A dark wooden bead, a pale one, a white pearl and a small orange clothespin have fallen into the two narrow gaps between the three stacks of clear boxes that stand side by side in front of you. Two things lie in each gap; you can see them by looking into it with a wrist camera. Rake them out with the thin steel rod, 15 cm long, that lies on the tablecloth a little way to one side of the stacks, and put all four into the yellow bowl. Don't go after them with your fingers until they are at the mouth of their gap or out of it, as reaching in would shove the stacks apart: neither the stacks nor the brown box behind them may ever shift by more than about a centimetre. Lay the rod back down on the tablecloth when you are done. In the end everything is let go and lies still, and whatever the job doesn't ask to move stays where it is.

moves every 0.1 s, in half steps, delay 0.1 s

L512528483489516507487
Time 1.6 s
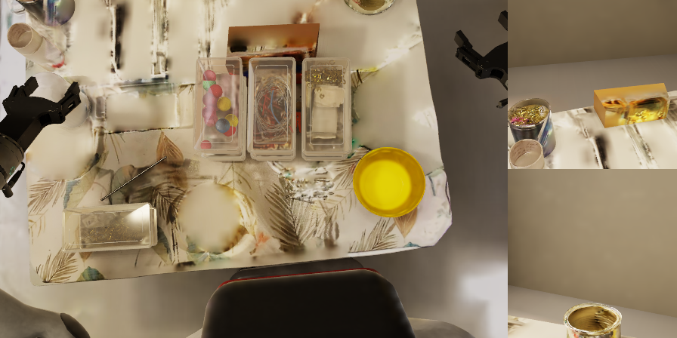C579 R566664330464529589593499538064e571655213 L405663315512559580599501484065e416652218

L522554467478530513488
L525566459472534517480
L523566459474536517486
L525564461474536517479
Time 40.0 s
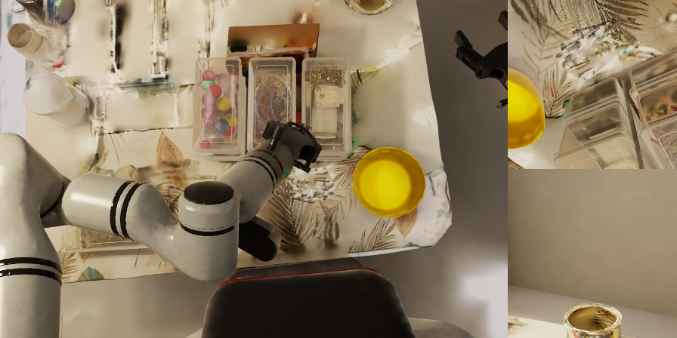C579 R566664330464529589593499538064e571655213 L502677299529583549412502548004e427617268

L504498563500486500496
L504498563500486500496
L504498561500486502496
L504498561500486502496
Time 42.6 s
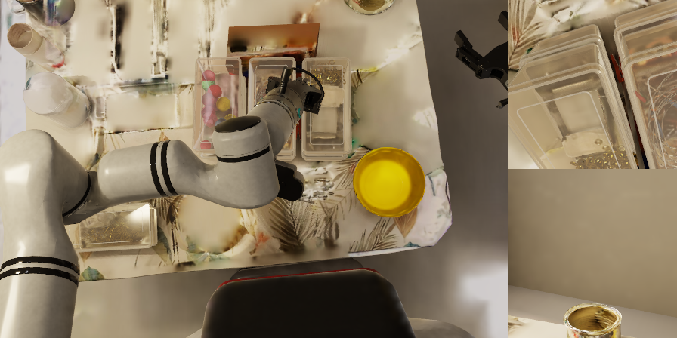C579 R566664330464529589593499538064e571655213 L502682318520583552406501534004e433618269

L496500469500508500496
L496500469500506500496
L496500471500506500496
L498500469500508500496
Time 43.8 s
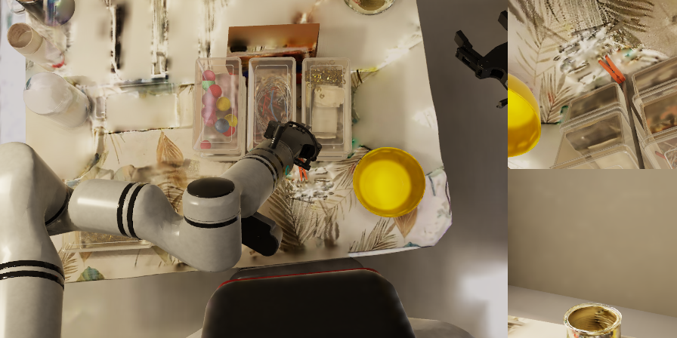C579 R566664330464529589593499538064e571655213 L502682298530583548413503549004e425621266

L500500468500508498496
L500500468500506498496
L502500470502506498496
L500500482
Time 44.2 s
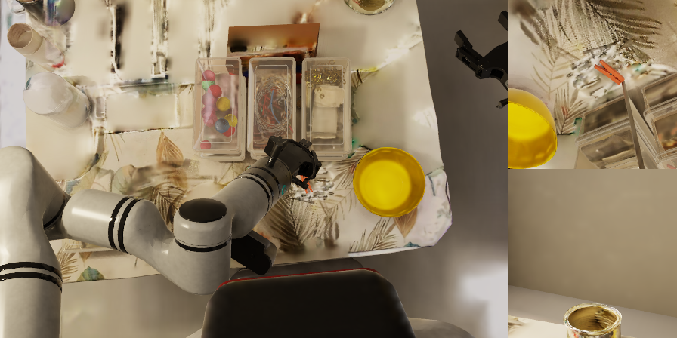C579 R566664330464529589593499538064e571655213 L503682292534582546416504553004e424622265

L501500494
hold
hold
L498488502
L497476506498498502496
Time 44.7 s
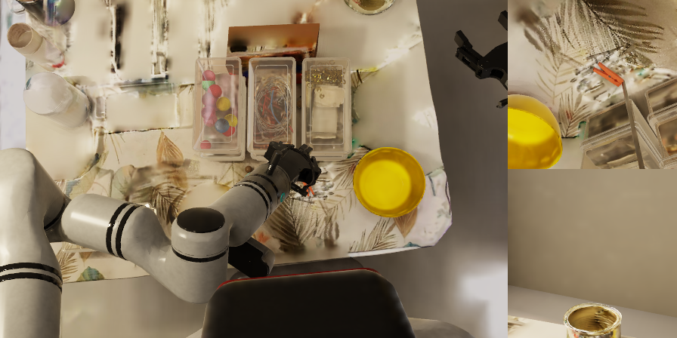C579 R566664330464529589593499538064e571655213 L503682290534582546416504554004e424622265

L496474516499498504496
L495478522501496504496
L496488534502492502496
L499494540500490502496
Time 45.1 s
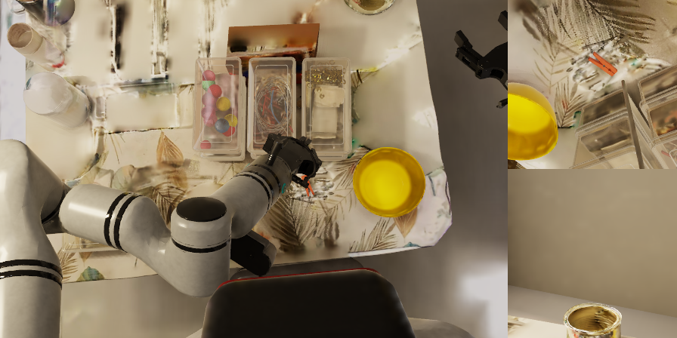C579 R566664330464529589593499538064e571655213 L502678294531582547414503551004e426619267

L501498557500486502496
L505498569500484500496
L505498575500482500496
L503498573500482500496
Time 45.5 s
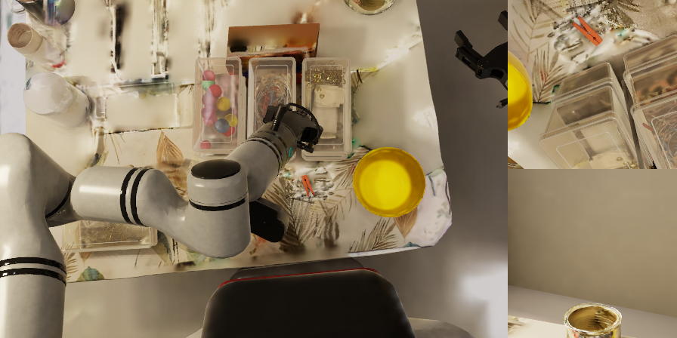C579 R566664330464529589593499538064e571655213 L502677308525583550409502541004e430617269

L503498573500484502496
L503498573500484502496
L504498563500488500496
L503498553500492500496
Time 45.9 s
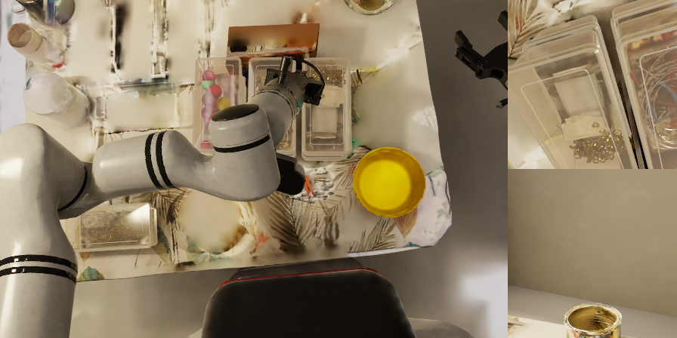C579 R566664330464529589593499538064e571655213 L501677321518583553405501531004e434615270

L501500538
L503498527
L502500512
L503498504
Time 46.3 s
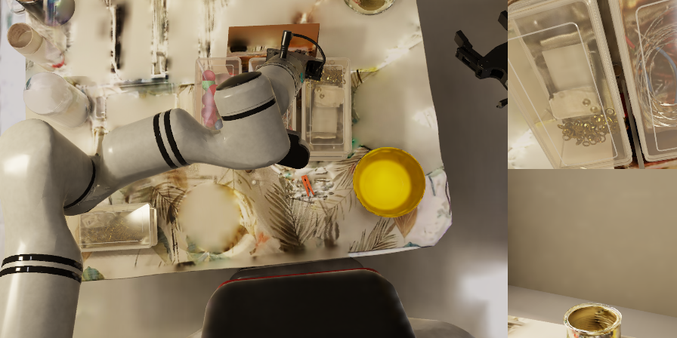C579 R566664330464529589593499538064e571655213 L501677329517583553404501528004e437613271

hold
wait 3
L500514500
L500528502
L498530498
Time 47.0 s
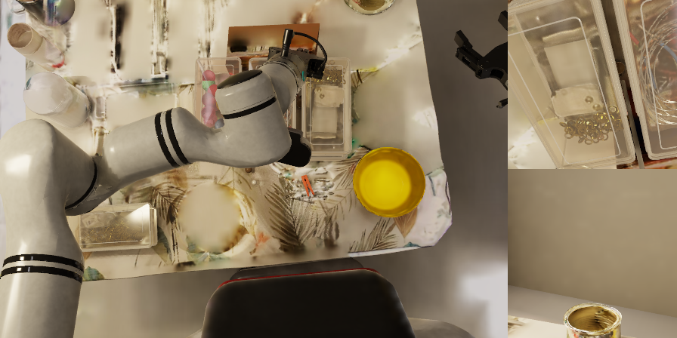C579 R566664330464529589593499538064e571655213 L502680329517583553404502528004e437614271

L499520496
L498510488
L497504479
L498502471502502500496
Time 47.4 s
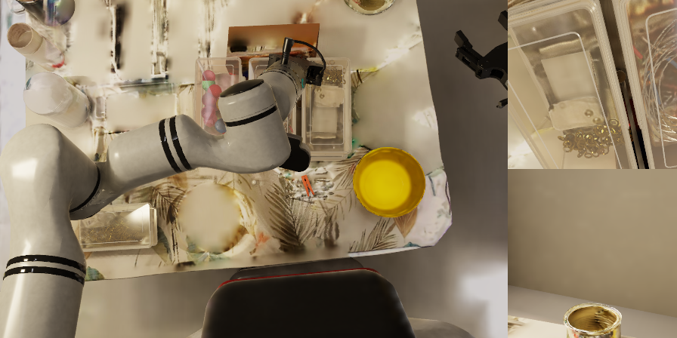C579 R566664330464529589593499538064e571655213 L502682327517583553404502528004e437616270

L496502471
L494502469500504500496
L494500471500506500496
L492500471500506500496
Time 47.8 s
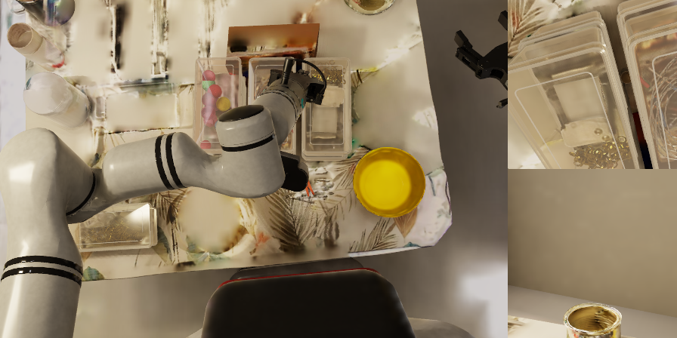C579 R566664330464529589593499538064e571655213 L502682321519583553405502531004e435618269

L492500471500506500496
L494502471500508502496
L494502471500508502496
L496500469500506500496
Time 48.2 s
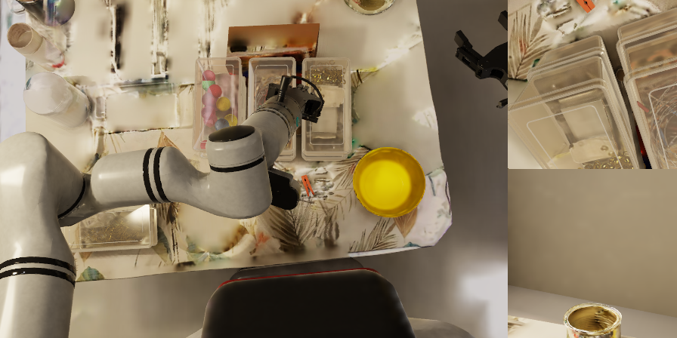C579 R566664330464529589593499538064e571655213 L502682314522583551407502537004e431619268

L494500469500506500496
L494502469502508500496
L494502471502508500496
L496502471500506500496
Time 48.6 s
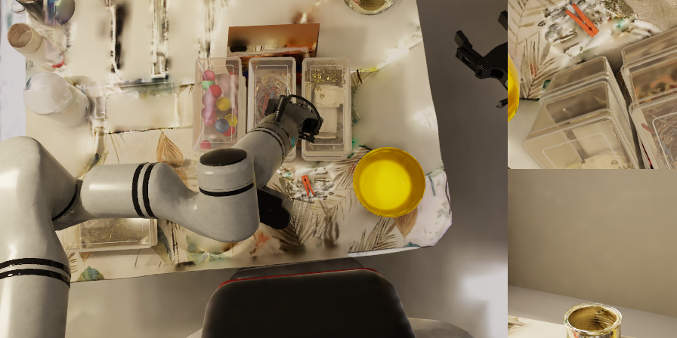C579 R566664330464529589593499538064e571655213 L502682308525583550409502542004e429620267

L496500471500506500496
L496500469500508500496
L494500469500506500496
L498500471500506498496
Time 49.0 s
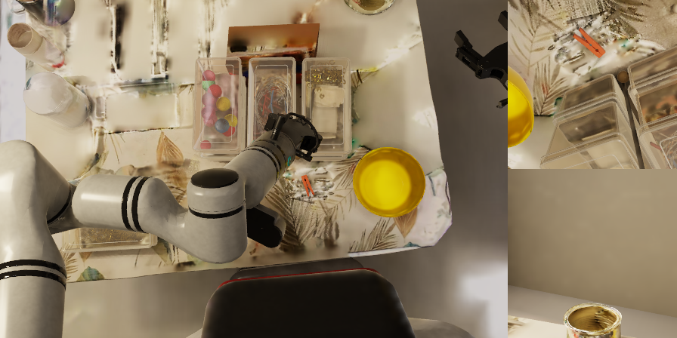C579 R566664330464529589593499538064e571655213 L502682300529583548412503547004e426621266

L501502474500506498496
L505502476501506496496
L507500475501506496496
L504500484
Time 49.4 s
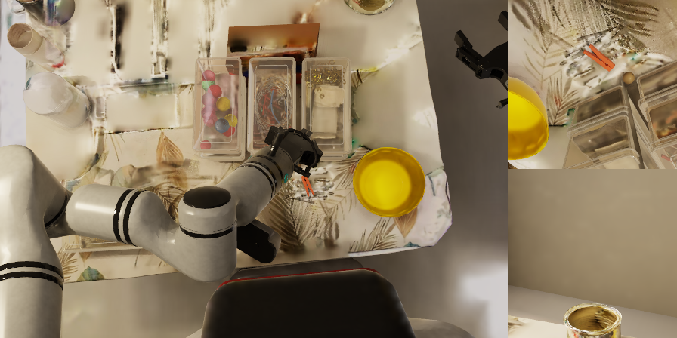C579 R566664330464529589593499538064e571655213 L503682296533582547414504551004e425622265

L499500496
hold
hold
L498472486
L497444473
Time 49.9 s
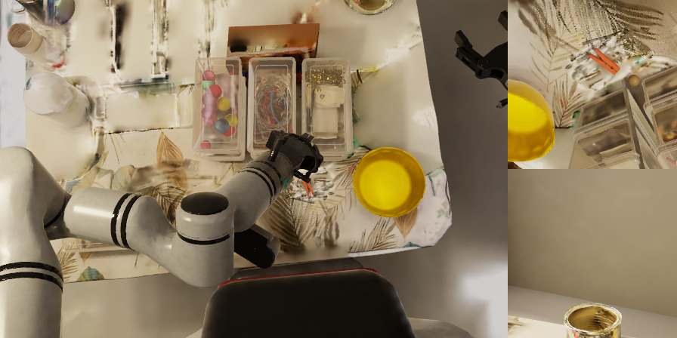C579 R566664330464529589593499538064e571654213 L503680293533582547414505551004e424620266

L455450474501520524496
Re526490483 L406472478504540549496
Re533486480 L379480487505548557496
R506502499 L381480487503550557496
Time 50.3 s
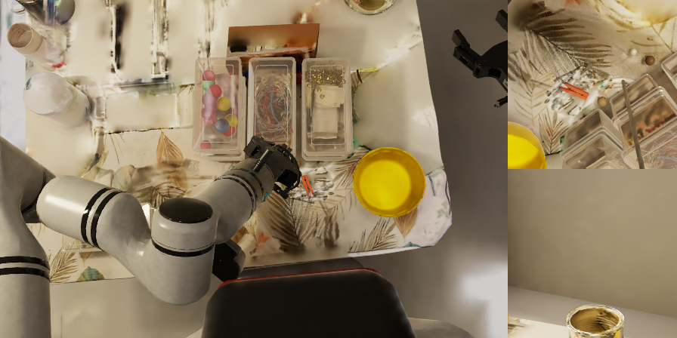C579 R565664331464529589592499538064e573654212 L491674288524588542428487568004e423610269

R506500499 L382486495503556557496
L389492498505562557496
Re522490489 L398506507505564553496
Re526488487 L411514517506570549496
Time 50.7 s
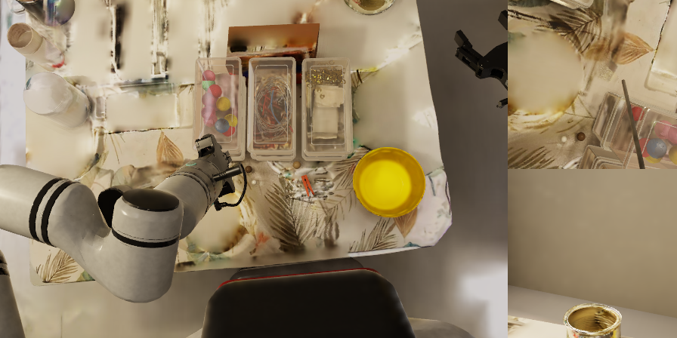C579 R565664331464529589592499538064e575653211 L469672286504592538475464590004e415597269

R504500499 L424528529508572545496
L433538538511572542496
L440550545513574538496e449518469
Re515492492 L441556549515574538496e446526463
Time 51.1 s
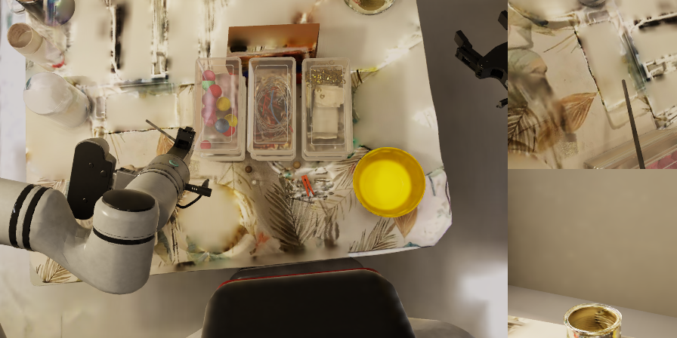C579 R566664331464529589592499538064e578651209 L454679292496589545539460583004e407594265

Re519490490 L437564550517572538496
L436566556521570539496
R478526481479504493495 L426566557523568543496
R452554464457506488495 L424566555522568545496e449542441
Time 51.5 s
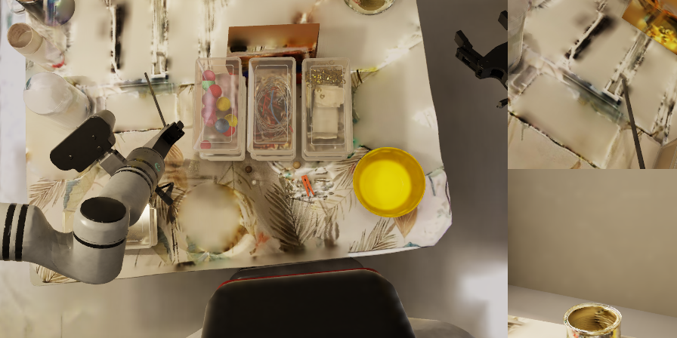C579 R565665330465532588593501537064e580650209 L441692304499581558586471542004e397600256

R444560452450502478492 L423564553522564545496e423630347
R448556453450502478494 L418570542520558545496
R440544450452502480491 L427572523514534530496e502692276
R437538444450502482493 L418576510509516521496e530648326
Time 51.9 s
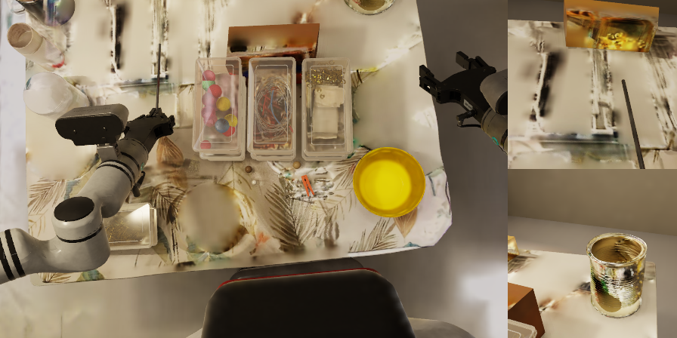C579 R552678318474568568595504531054e581650220 L433702315507572569600495495004e389621233

R428518434454498484489e497488633 L436574496505502511496e547606381
R427506428455494486492e485476637 L476568483498494498496
R431496425461492487488 L511530495499498496516
R428490420467494492492 L504508501500498498516
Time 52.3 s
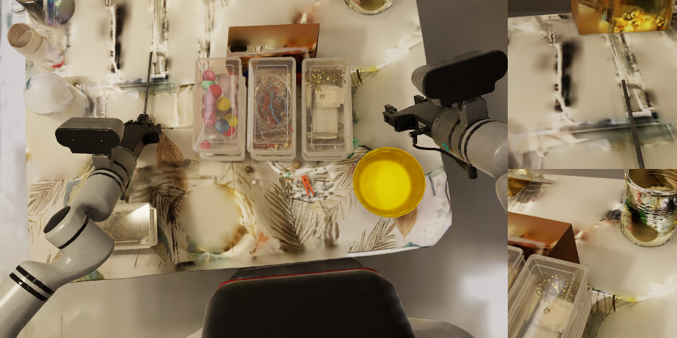C579 R539682305480587544595506530043e579648242 L425713314504571570600500494005e394637215

R422498417473494492492e442480577 L500500502500500500514e519520480
R422508417475496491495e469466573 Le521522476
R429526424477498489500 L497460490
R436540433481500488500 L492416485
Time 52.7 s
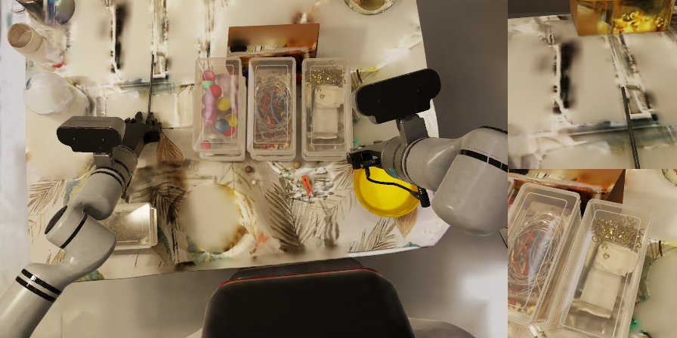C579 R523684286487596523596506529034e567645257 L426711314504572570600499495019e395637215

R431556437481506490500 L468414496480500501500
R433564441483506490500 L452444498455500504500
R442560450485508490500e457502503 L450446512457502507500
R449554459489508493500e468494510 L458452513463500505500
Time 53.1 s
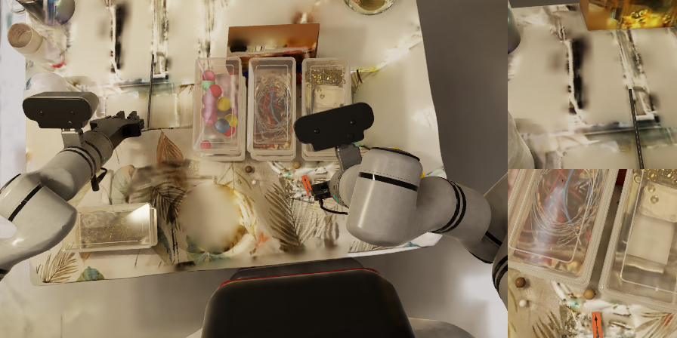C579 R510697274496599511598502522034e557645258 L419698313504586552600499494019e386622227

R465538475493504495500 L467470506471498502500
R474528481494502497500 L479474509480500501500
R487514492 L490488503490500501500
R494504497e500490512 L498492504
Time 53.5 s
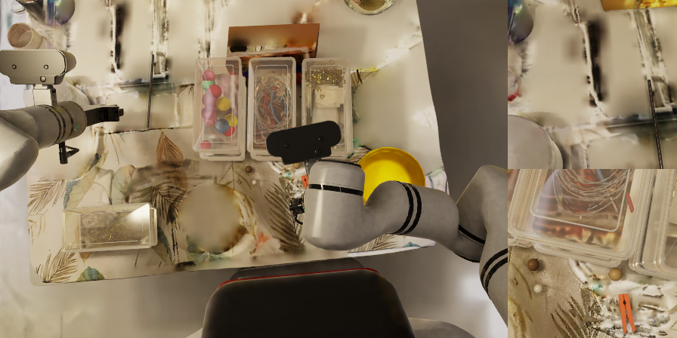C579 R505703270499600507598500520034e553645259 L414693314502593538600500494019e386612238

Re504490515
hold
hold
hold
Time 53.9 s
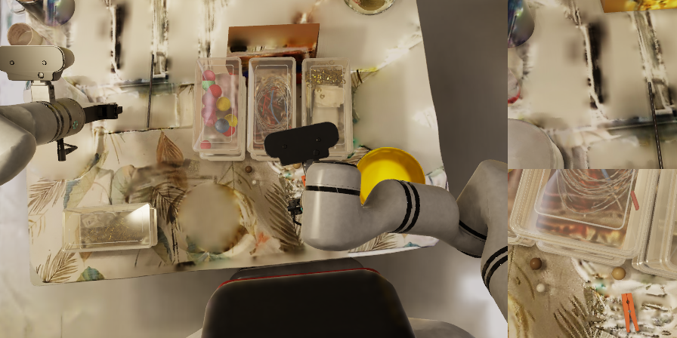C579 R505703270499600507598500520034e553644261 L414693314502593538600500495019e386611238

hold
R495518522
R491532539
R493528539
R494524531e508476529
R495524526e510474532
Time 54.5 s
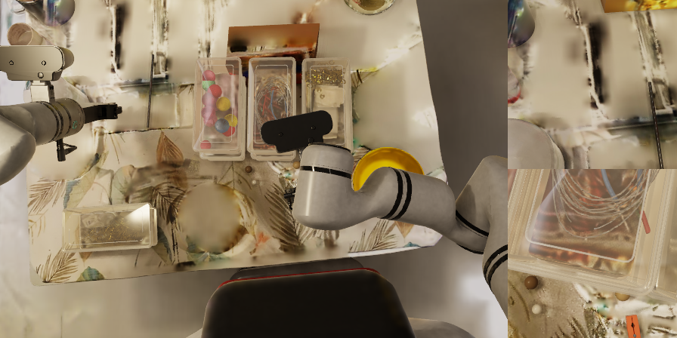C579 R504708276499600507598500520034e554643262 L414693314502593538600500495019e386611238

R499522522
R498514512
R499512506
R499514504e504486515
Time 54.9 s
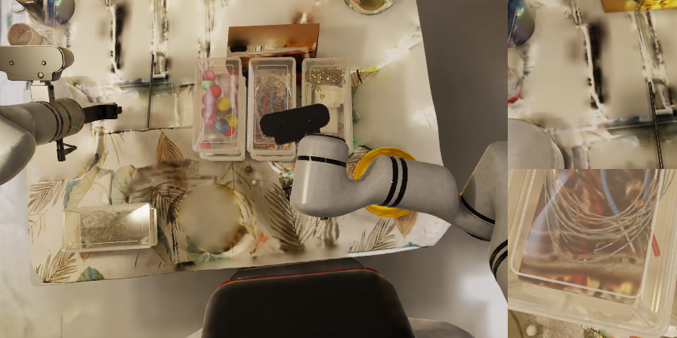C579 R503712279499600507598500520034e555640266 L414693314502593538600500495019e386611238

R500516502e504484517
R501512504
R501510504
R500508500500500500494
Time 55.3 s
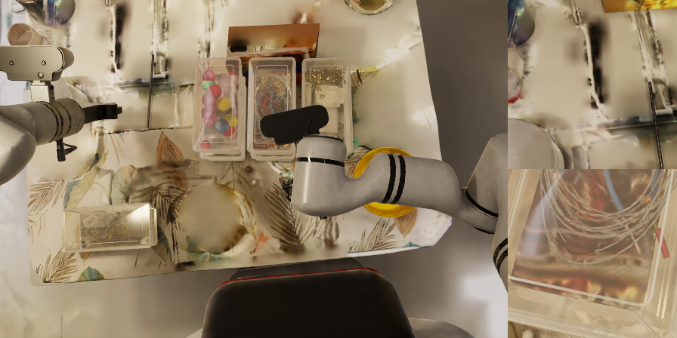C579 R503715280499600507598500520034e556638267 L414693314502593538600500495019e386611238

R500508500500500500494e501488510
R500506500500500500488e500486514
R500504502500500500488
R498504502500500500488
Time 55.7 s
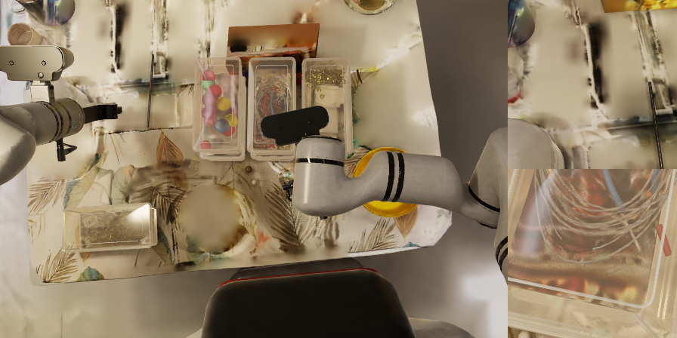C579 R504716280499600507598499520021e556637269 L414693314502593538600500495019e386611238

R496502499500500500489
R496500498500500500490
R496500498500500500492
R498500500500500500495
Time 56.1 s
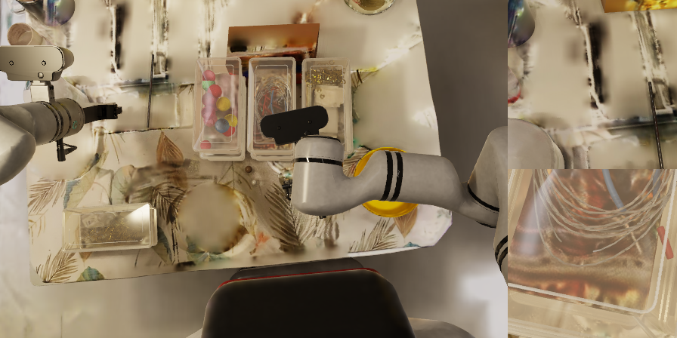C579 R503716280499600507598499519006e556636269 L414693314502593538600500495019e386611238

R500500500500500500495
R500500500500500500495
R498500500500500500495
R498500500500500500504
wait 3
R501474492
R504448484
R529434492
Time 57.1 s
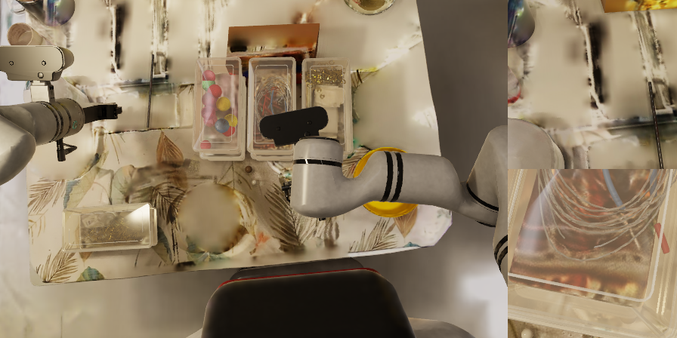C579 R503713278499600507598499519006e557636269 L414693314502593538600500495019e386611238

R558432501
R580440506
R586448505
R594470504
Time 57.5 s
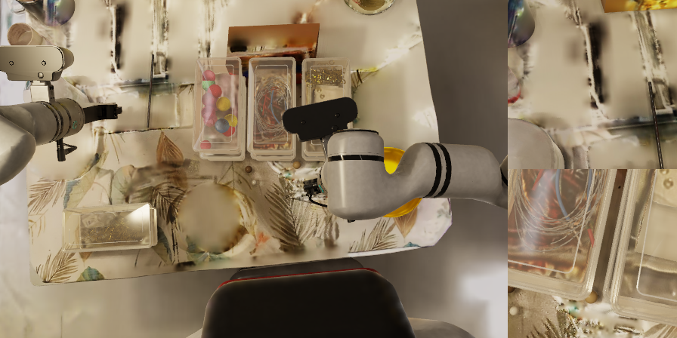C579 R516699278499600507598500520006e568632270 L414693314502593538600500495019e386611238

R600488507
R592518504
R578542504
R544558500
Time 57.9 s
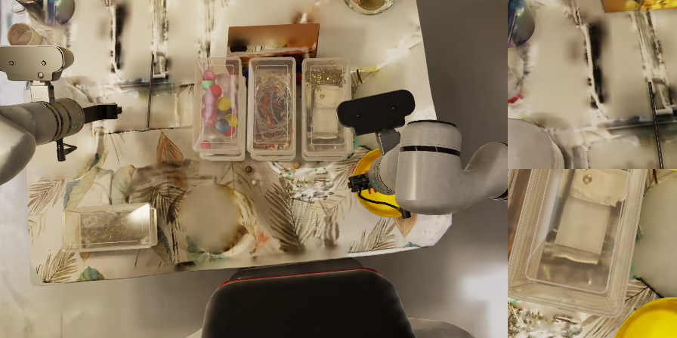C579 R533701279499600507598500520006e582631266 L414693314502593538600500495019e386611238

R518562500
R502548498
R500536498
R500518498500500502519
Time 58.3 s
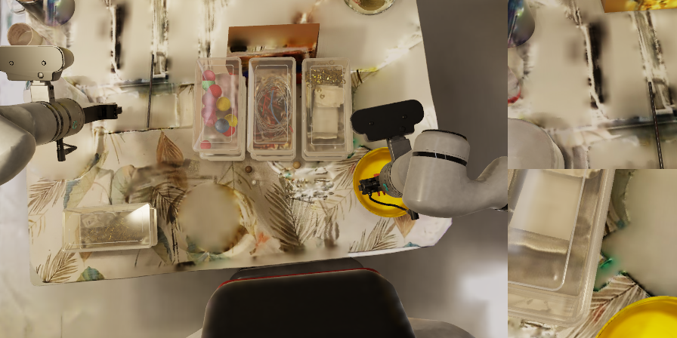C579 R535711279500600507598499519006e586633260 L414693314502593538600500495019e386611238

R500506498500500502519
R502502500500500500514
hold
hold
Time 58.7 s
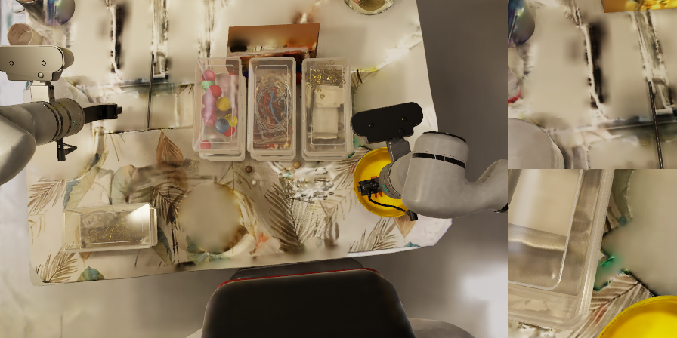C579 R535712279499600507598500519023e586633260 L414693314502593538600500495019e386611238

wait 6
R498456500
R496414499
R462422499502494500500
R435452492500492498500
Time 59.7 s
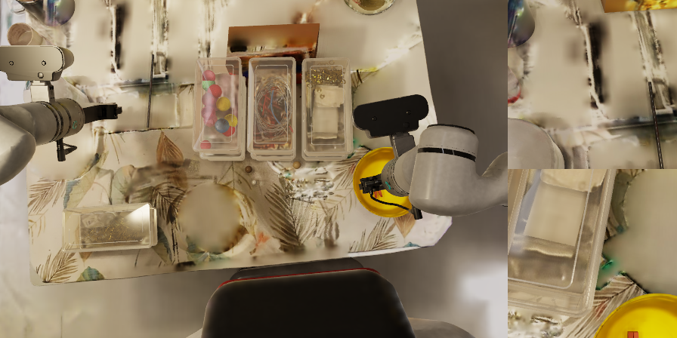C579 R533700279500600507598499519023e582631265 L414693314502593538600500495019e386611238

R399476485500488502500
R389490486500488502500
R385500483500488500500
R385504483500488500500
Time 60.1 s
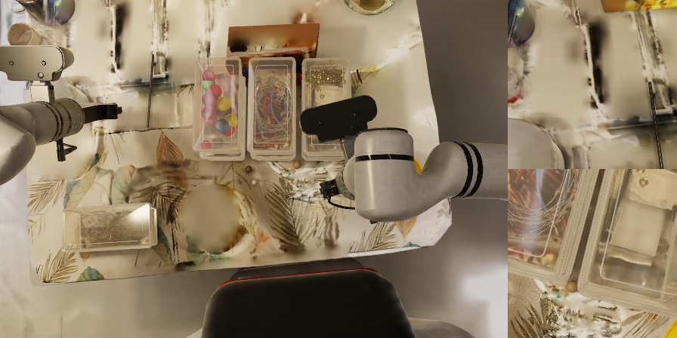C579 R512698276499600507597499525023e564631272 L414693314502593538600500495019e386611238

R385512483500488500500
R385516483500490500500
R399516483500490502500
R415516483500490502500
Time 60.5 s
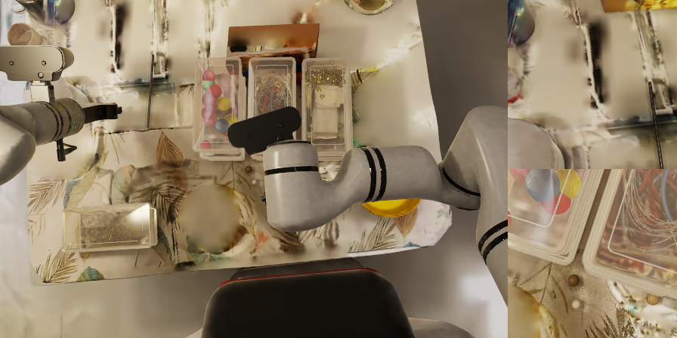C579 R493700274499600507595499531023e546630273 L414693314502593538600500495019e386611238

R441512490e447472503
R453508490e461468509
R478502497
R494500499
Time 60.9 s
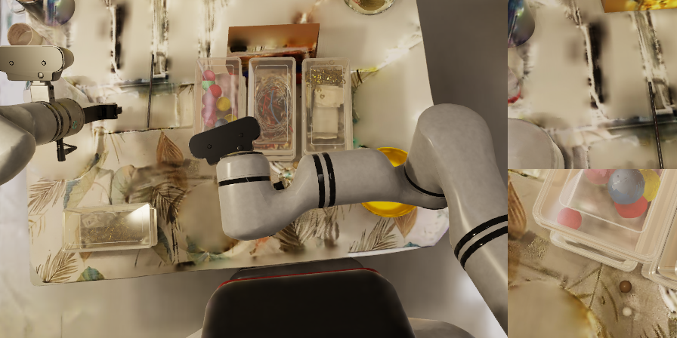C579 R482703273498600507594500534023e536626273 L414693314502593538600500495019e386611238

hold
hold
R492518519
R486532534
R486528534500500500500
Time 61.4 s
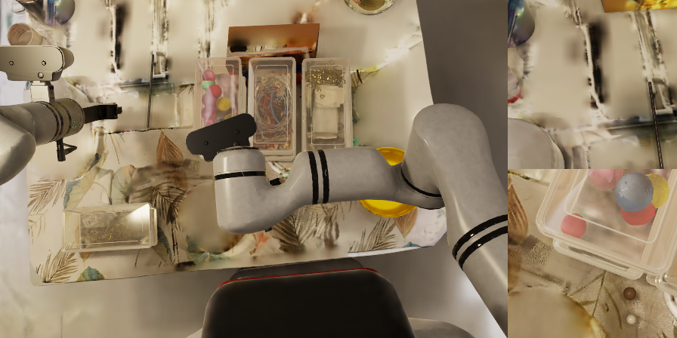C579 R480706276498600507594500534023e534625273 L414693314502593538600500495019e386611238

R489526523e489482507
R490524517e489480507
R492520517
R495512511
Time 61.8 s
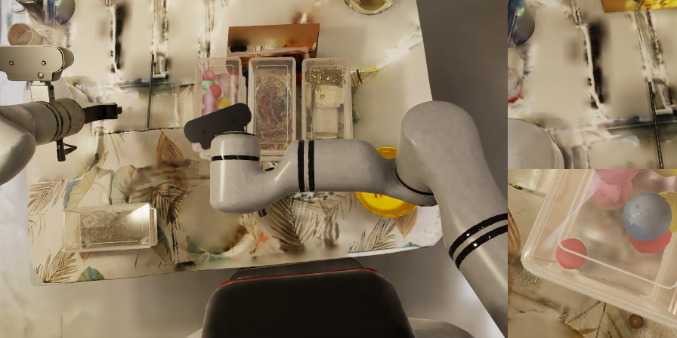C579 R479711280498600507594500534023e533624274 L414693314502593538600500495019e386611238

R498514502
R498514500e494488503
R498516500e493486505
R498512504
